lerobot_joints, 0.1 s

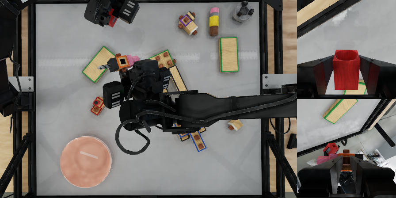R joints 4 112 90 -23 38 72, 71 63 194, 57 59 -57, -30 80 52, 13. L joints 41 132 115 -71 -1 159, 297 112 91, 3 -3 -100, -48 -88 1, 37. Camera -5 -6 716, 1 1 -100, -1 -100 -1
{"right_j1.pos": 4.3, "right_j2.pos": 112.0, "right_j3.pos": 89.6, "right_j4.pos": -23.0, "right_j5.pos": 37.6, "right_j6.pos": 71.8, "right_grip.pos": 16, "left_j1.pos": 41.1, "left_j2.pos": 131.9, "left_j3.pos": 114.7, "left_j4.pos": -71.3, "left_j5.pos": -0.9, "left_j6.pos": 159.3, "left_grip.pos": 47}

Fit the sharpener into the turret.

{"right_j1.pos": 4.1, "right_j2.pos": 111.2, "right_j3.pos": 89.0, "right_j4.pos": -22.1, "right_j5.pos": 36.3, "right_j6.pos": 70.9, "right_grip.pos": 0, "left_j1.pos": 40.3, "left_j2.pos": 129.4, "left_j3.pos": 113.8, "left_j4.pos": -70.8, "left_j5.pos": -1.1, "left_j6.pos": 156.9, "left_grip.pos": 0}
